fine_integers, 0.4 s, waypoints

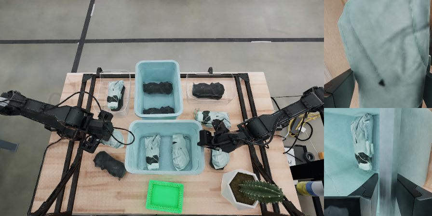R -88 -149 174, 3 68 -73, -2 -73 -68, 16. L -24 289 111, 5 -16 -99, -91 40 -11, 61. Camera -260 7 934, 41 1 -91, 0 -100 -1
-8755,-14875,17393,-23886,328,-270,1572,-2402,28873,11051,16762,-25851,2495,6096

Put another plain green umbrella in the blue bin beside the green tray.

-8753,-14876,17392,-23872,315,-280,0,-3411,28218,17792,14117,-27022,2353,2033
